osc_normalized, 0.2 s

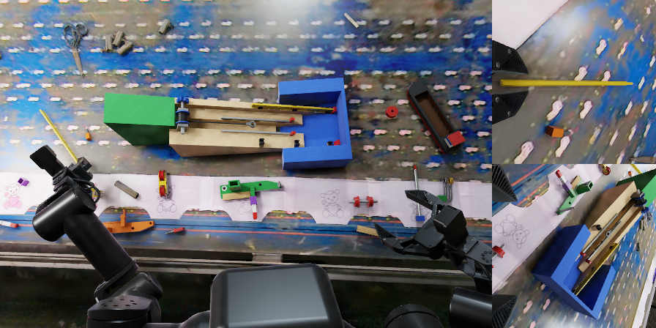R 269 -282 203, 55 54 -64, 70 -71 0, 103. L 421 604 19, 49 41 -77, 64 -77 0, 21. Camera 153 -7 1102, 24 7 -97, 1 -100 -7

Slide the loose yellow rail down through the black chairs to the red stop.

[0.000, 0.000, 0.000, 0.000, 0.000, 0.000, -1.00, 0.038, 0.029, 0.033, -0.185, 0.217, -0.001, 0.59]
